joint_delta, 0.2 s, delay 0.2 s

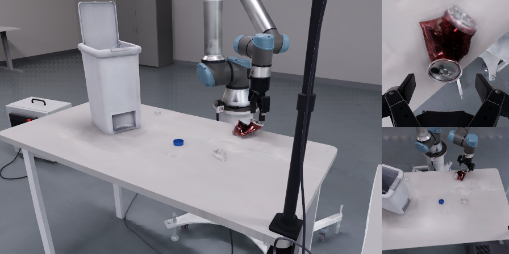R joints 175 -86 -134 -50 90 102, 164 356 70, 0 0 -100, -29 -96 1, 86. Camera 993 1314 536, -45 -81 -38, -87 48 0

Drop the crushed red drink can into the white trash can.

R504492491519496503501
